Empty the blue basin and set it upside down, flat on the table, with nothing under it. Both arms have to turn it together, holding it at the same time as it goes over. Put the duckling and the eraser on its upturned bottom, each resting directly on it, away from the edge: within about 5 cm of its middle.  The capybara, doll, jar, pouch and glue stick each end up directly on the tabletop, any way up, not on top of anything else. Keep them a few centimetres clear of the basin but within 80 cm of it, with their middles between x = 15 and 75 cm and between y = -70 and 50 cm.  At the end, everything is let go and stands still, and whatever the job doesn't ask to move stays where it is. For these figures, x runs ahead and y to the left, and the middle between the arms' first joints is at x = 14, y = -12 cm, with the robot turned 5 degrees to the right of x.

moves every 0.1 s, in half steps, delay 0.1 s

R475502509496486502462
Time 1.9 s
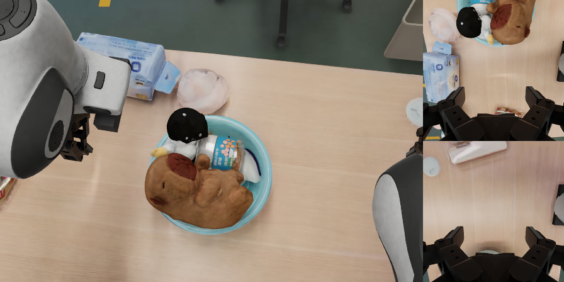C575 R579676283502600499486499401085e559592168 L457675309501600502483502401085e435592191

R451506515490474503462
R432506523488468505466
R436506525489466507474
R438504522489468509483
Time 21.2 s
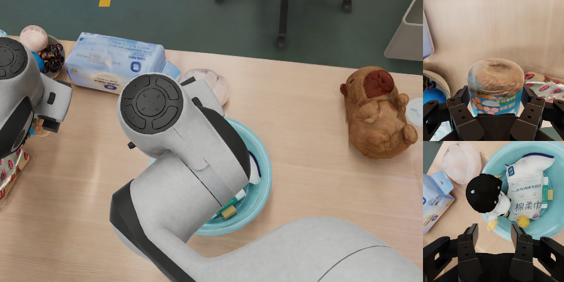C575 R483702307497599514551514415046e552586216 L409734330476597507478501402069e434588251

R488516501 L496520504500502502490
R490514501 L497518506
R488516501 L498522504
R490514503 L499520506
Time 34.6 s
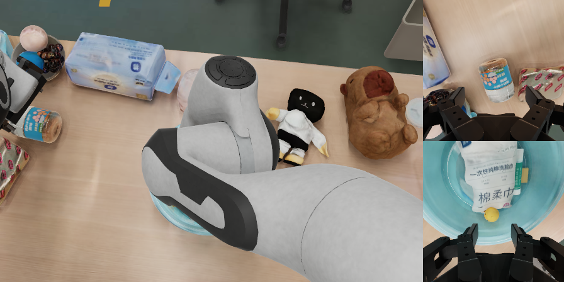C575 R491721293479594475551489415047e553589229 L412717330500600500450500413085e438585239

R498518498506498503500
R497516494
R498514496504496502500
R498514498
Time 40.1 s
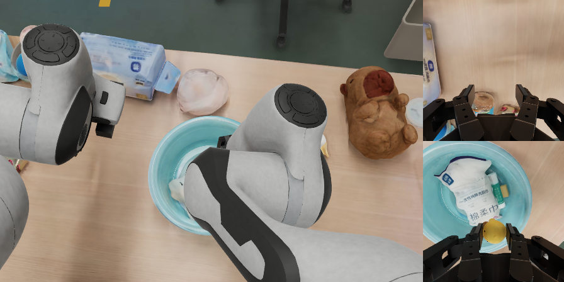C575 R511714290474596488526495403031e556584207 L443716316484599495486493401058e448584225

R568502497500510500490 L564498473501486508500
R570502497500512500490 L563498471501486508500
R568504497498512500490 L563496471501486506500
R566504497500510502490 L562496474501486506500
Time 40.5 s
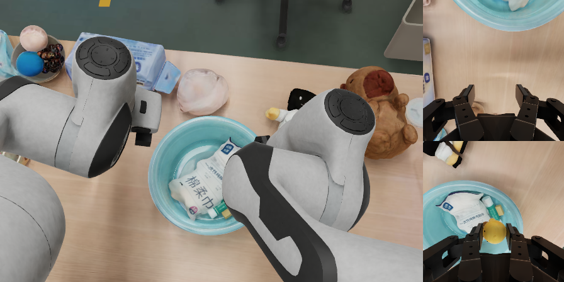C575 R525715290473596490517495402031e558584203 L456716310480598494496493400058e450584221

R568510497500510502490 L561498472501486506500
R570514497500512500490 L564498473501486508500
R564522497500512500490 L564496473501486508500
R562526500500512500490 L564496475501486508500
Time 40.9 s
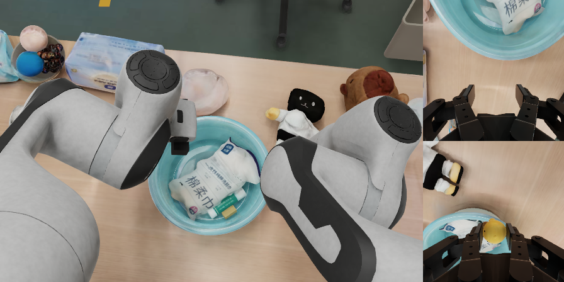C575 R539717290471596493509495401031e559584203 L468715305475597493507494400058e452585219

R560536500500514500490 L562498476501488506500
R556538500500514500490 L558500476500490504500
R550540499500510500490 L552502477500490504500
R546542499500508502490 L550506477501488506500
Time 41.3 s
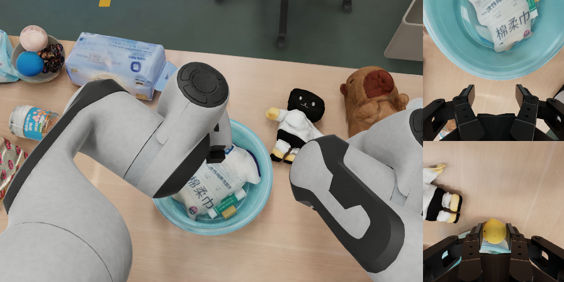C575 R551725290471596495500495400031e561584209 L480715300472596492514496401058e454585220

R540542502500510502490 L546512479501488506500
R536542500500510502490 L542516482501488506500
R526540501500510500490 L527522487503488508500
R518540502500510500490 L519528490503488510500
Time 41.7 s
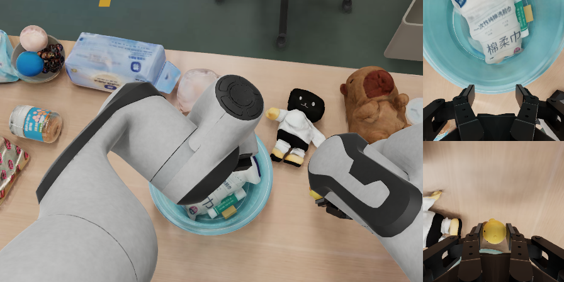C575 R559733290470595497492494400031e564585218 L488718295468594490523497403058e455585225

R508540501500508502490 L508532497503488508500
R502536502500506502490 L502528502500492504500
R498522502 L498518502
R498518500502504500490 L500512500502496502500
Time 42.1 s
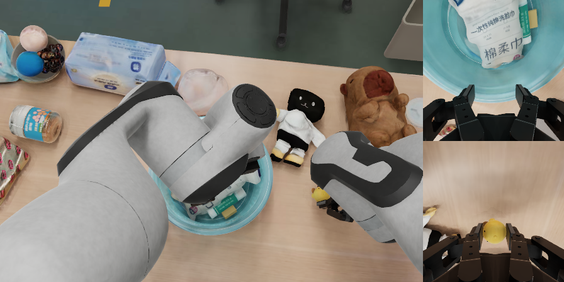C575 R560741290469595498488494401031e566587226 L488724294466593488529499404058e456585232

R496514500 L500512500
R500518498 L498514500
R498514500 L498512502500498502500
R498512502 L500506502
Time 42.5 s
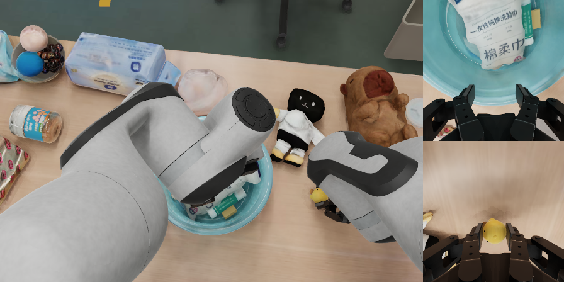C575 R560744290469595499487495401031e566588230 L488726294465593488531500405058e456585234

R498512500
R498516498
R498510500
R498504500
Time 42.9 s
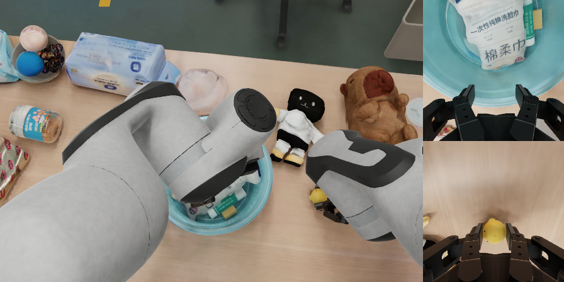C575 R560746290469595499487495401031e566589233 L488726294464593489531500405058e456585235

hold
hold
hold
hold
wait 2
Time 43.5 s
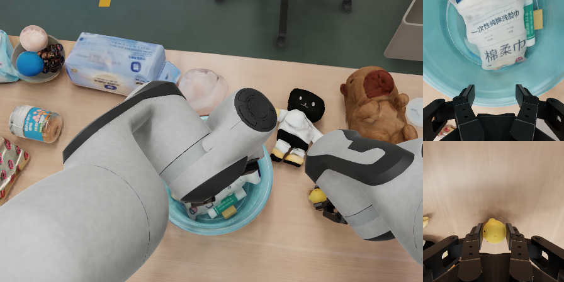C575 R560746290469595499487495401031e566589233 L488726294464593489531500405058e456585236

hold
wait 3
R500500500498502500517 L496518500
R500500502498502500517 L494538501
R506476501500500500517 L492552501
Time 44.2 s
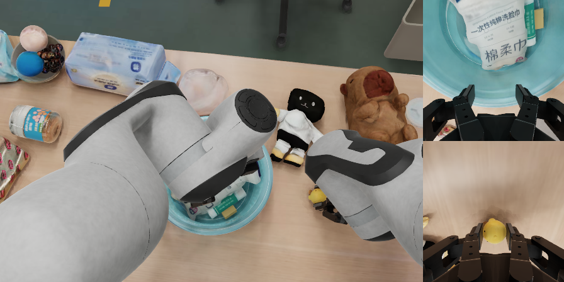C575 R560746290469595499486495401038e566588231 L487729294464592488531500405058e455586239

R514452501500500500510 L492550503
R516430498 L492540505
R512428495 L494536503
R508452497 L496524500
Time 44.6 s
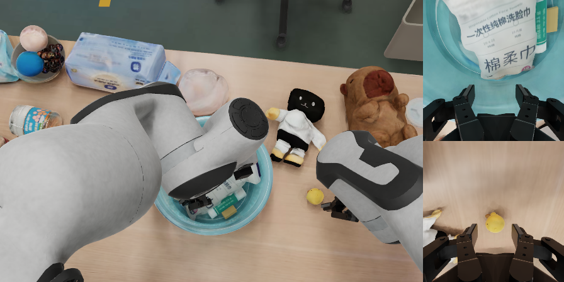C575 R562734291469595500486495401048e565586220 L486738294464593488531500405058e454588250

R504454498 L496518500
R504454498 L496516500
R502446498 L498518498
R502458496 L498516498
